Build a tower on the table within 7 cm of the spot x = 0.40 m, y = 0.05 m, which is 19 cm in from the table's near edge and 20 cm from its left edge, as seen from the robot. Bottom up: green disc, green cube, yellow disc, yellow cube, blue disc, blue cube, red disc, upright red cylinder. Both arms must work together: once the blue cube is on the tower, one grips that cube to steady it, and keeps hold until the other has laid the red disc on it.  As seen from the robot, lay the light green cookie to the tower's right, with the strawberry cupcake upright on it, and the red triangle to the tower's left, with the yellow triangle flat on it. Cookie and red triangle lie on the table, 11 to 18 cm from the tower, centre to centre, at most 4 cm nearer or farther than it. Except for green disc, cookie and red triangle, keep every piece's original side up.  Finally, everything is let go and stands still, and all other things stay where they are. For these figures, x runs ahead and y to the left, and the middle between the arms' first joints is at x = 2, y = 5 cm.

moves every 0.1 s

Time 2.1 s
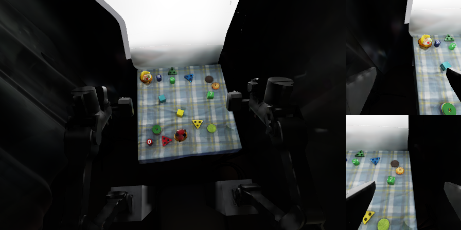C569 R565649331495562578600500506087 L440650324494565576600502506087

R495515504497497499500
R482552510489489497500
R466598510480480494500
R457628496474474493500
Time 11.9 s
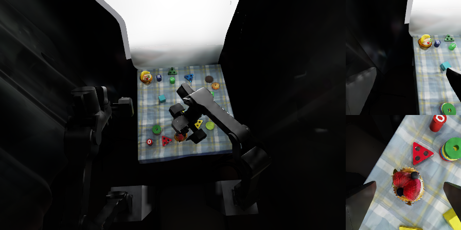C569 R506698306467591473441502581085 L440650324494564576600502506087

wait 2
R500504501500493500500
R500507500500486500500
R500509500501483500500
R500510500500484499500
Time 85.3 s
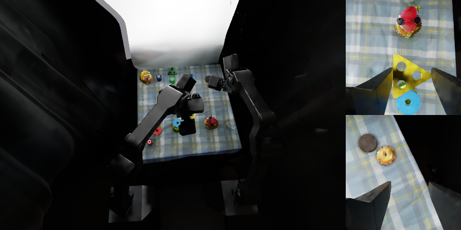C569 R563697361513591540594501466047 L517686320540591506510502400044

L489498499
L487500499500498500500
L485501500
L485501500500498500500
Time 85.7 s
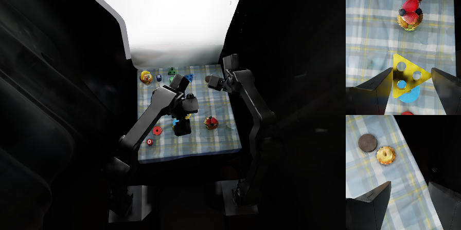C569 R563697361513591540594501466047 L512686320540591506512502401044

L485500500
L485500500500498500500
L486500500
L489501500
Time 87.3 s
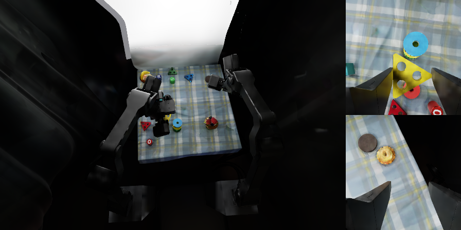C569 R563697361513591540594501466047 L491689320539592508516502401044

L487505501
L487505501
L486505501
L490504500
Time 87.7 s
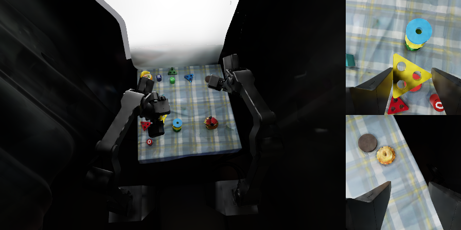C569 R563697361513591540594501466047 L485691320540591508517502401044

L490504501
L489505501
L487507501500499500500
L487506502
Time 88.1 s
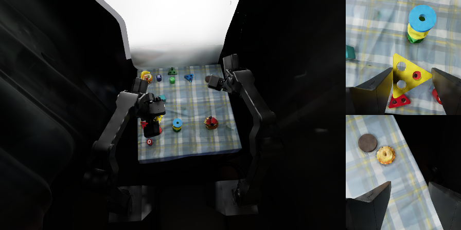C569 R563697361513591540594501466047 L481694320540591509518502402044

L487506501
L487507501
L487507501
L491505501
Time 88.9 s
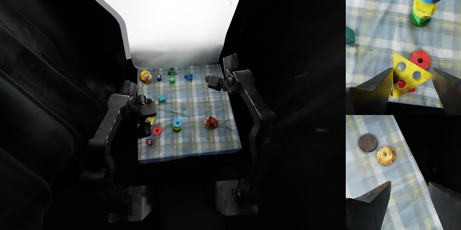C569 R563697361513591540594501466047 L472699321540591509518502402044

L491506501
L493506500500500501500
L493506500
L494505501
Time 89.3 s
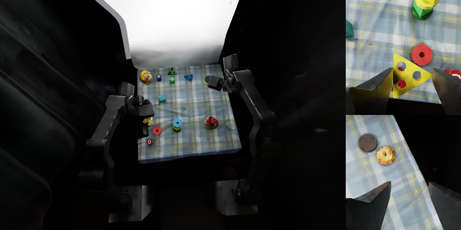C569 R563697361513591540594501466047 L469701321539592509518502402044

L494505501
L496503500
L497503500
L497504500
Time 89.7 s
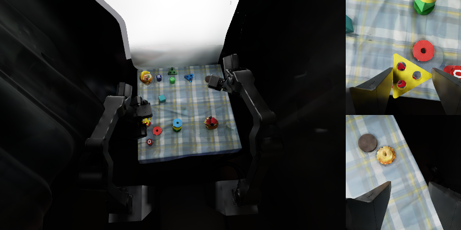C569 R563697361513591540594501466047 L467702321539592509518502402044

L497504500
L497504500
L497504500
L498503500
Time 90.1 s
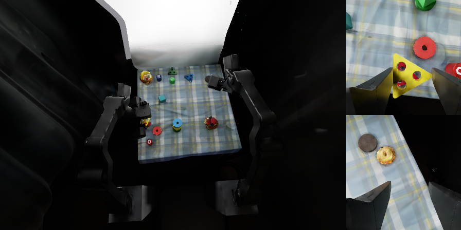C569 R563697361513591540594501466047 L466704321539592509518502402044

L498504500
L497504500
L497504500
L498503500
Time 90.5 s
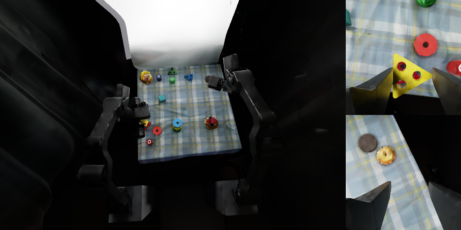C569 R563697361513591540594501466047 L465705321539592509518502402044

L497504500
L497503500
L498502500
hold
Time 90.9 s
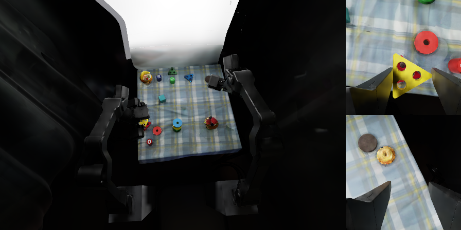C569 R563697361513591540594501466047 L464706321539592509518502402044

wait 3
L500506500
L500513500
L500516500
L500514500
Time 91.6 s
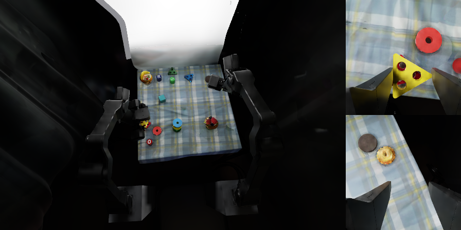C569 R563697361513591540594501466047 L464711321539591509518502402044

L500512500
L500512500
L500509501
L500508500
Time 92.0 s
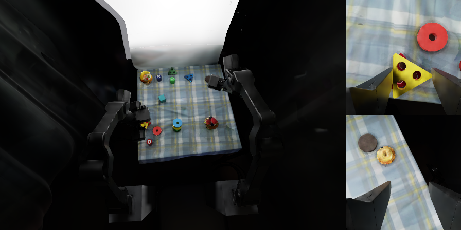C569 R563697361513591540594501466047 L464715321539591509518502402044

L500507500
L500508499
L500507500
L500504500
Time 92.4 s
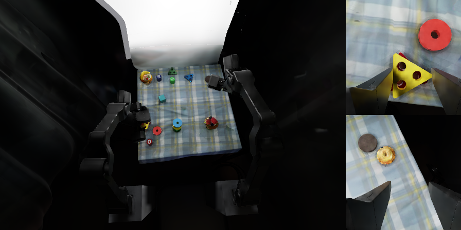C569 R563697361513591540594501466047 L464717321539591509518502402044

L500502500
L500502499499500500516
L500501499499500500516
L500500500500500500510
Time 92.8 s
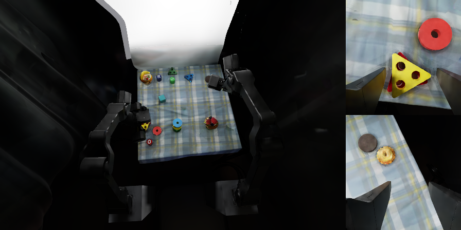C569 R563697361513591540594501466047 L464718321539592508518501402061

hold
L500494500
L500489500
L500486500
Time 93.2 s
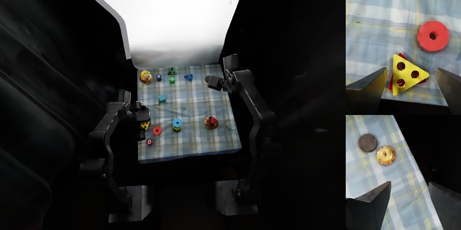C569 R563697361513591540594501466047 L464715321540591508518501402059

L500486499
L500491500
L499497500
hold
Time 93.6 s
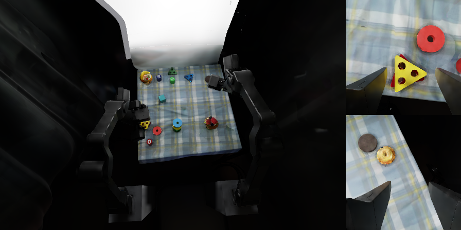C569 R563697361513591540594501466047 L464712321539591509518502402059

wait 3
L498499498499498500500
L493493495499492501500
L484486490499484502500
L477480484499477502500
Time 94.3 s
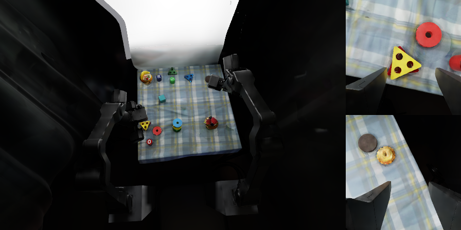C569 R563697361513591540594501466047 L460708318536592513532501405059

L472477478500472501500
L470477474500467501500
L469480470500465500500
L471483469501465499500
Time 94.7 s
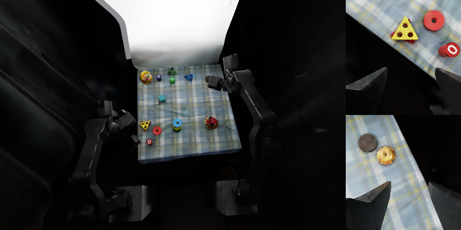C569 R563697361513591540594501466047 L448699307526593528570502429059

L474488469501466498500
L478492472502468498500
L482495475502473498500
L487497481502479499500
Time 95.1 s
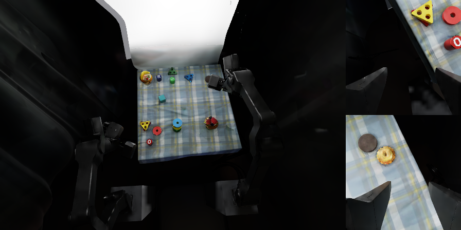C569 R563697361513591540594501466047 L440696296514592538593502463059

L492498489501488499500
L497500495500495499500
hold
hold
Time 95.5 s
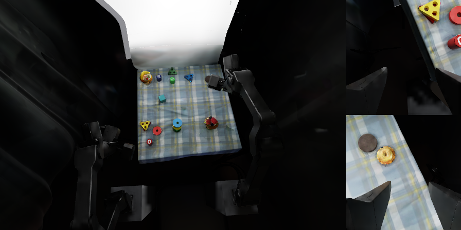C569 R563697361513591540594501466047 L439696294511591539596501470059

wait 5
R489502503501497500500
R462505512502489500500
R427509520504479500500
R395513521505470499500
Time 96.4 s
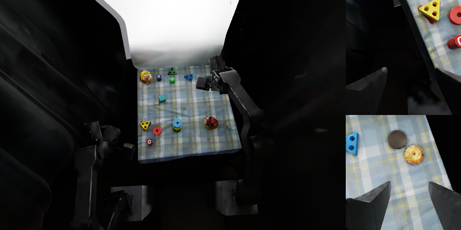C569 R543699366505589545599502485047 L439696294511591539596501470059

R373516514506466499500
R368517500506465500500
R376517487506468501500
R399515481505474501500
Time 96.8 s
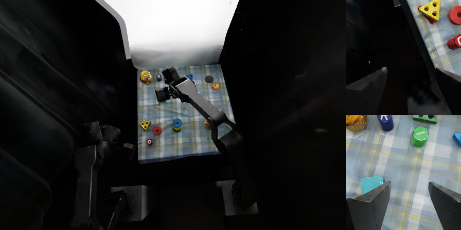C569 R493707362482585549595503531047 L439696294511591539596501470059

R438510484503484500500
R476504493502494500500
R497500500
R502500502
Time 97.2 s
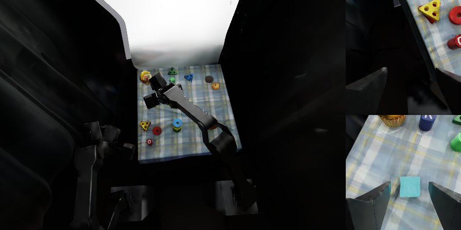C569 R482709358477584549592502540047 L439696294511591539596501470059

hold
hold
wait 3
R499505500
R500510501
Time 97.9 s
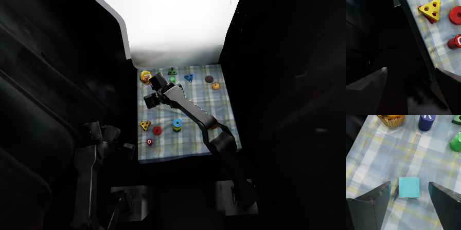C569 R483710359477584549592502540047 L439696294511591539596501470059

R500513501
R500514500
R499511500
R501511500
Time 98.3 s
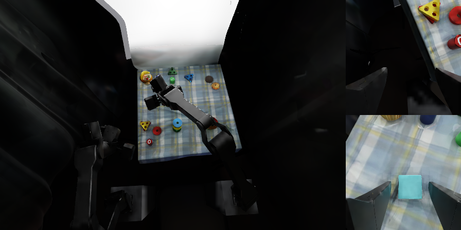C569 R483714359477584549592502540047 L439696294511591539596501470059

R500509501
R500508501500500500495
R500506500500500500495
R501504500500500500491
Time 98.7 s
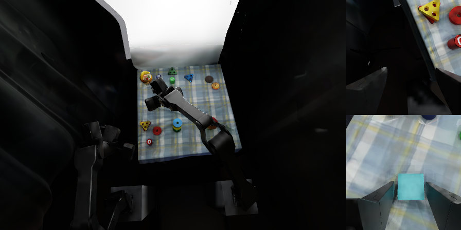C569 R483717359477584549592502540039 L439696294511591539596501470059

R500503500
R500502500500500500490
R500502500500500500490
R500500500500500500490
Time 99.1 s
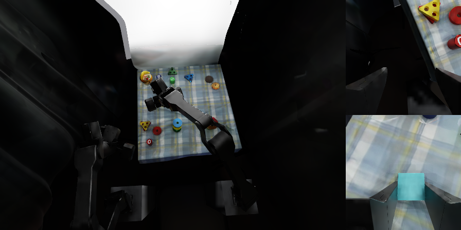C569 R482717359477584549592502540028 L439696294511591539596501470059

R500502499499500499490
R499500500500500500495
R500500500500500500490
R501501500500500500495
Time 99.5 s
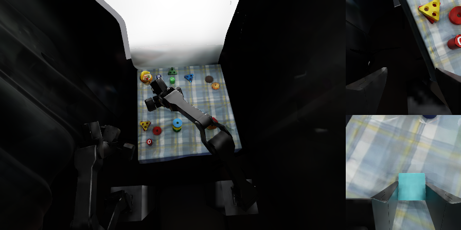C569 R482718359477584549592502540027 L439696294511591539596501470059

R501501500500500500495
R501498500500500500495
R500495499500500500505
R500490500
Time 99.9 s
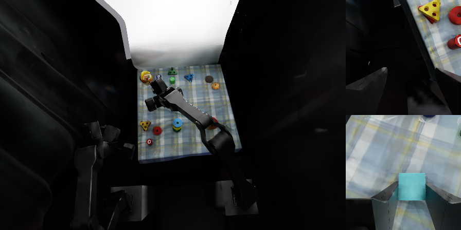C569 R483717359477584549592502540027 L439696294511591539596501470059

R499485500
R499482501
R499488500
R500495501
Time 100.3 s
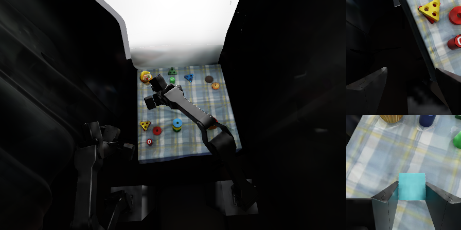C569 R483712359477584549592502540027 L439696294511591539596501470059

hold
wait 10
R501497497500499500500
R505490490500496499500
R508483480499491499500
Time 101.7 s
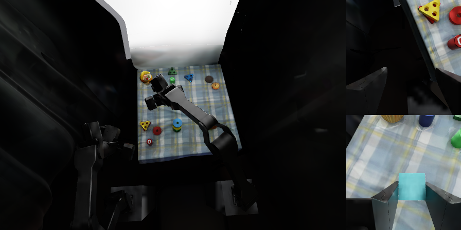C569 R484709356476584548590501543027 L439696294511591539596501470059

R512478470499487499500
R516475461499485499500
R520475454499483499500
R522478449499482499500
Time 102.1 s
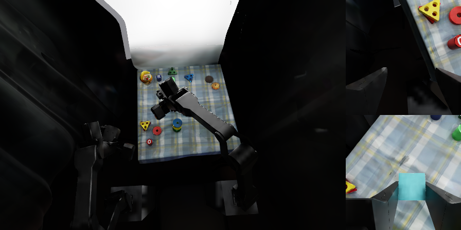C569 R491699341467585541579502561027 L439696294511591539596501470059

R522483448500482500500
R521488450501484500500
R520493456501486500500
R515496465501489500500
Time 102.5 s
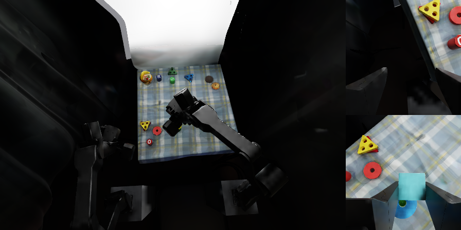C569 R500694323458585534564501577027 L439696294511591539596501470059

R509499479500493500500
R504500491
R501500498
hold
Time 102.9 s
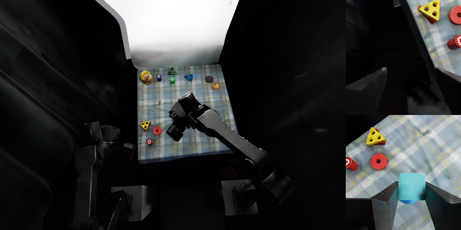C569 R502693319457584532561501579027 L439696294511591539596501470059

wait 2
R500502499
R499505497
R499507498
R500507499
R500505501
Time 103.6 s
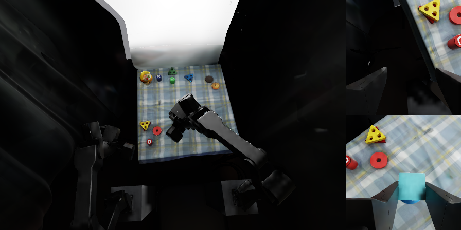C569 R502695319457584532561501579027 L439696294511591539596501470059

R501506500
R501505501
R500504500
R500503500
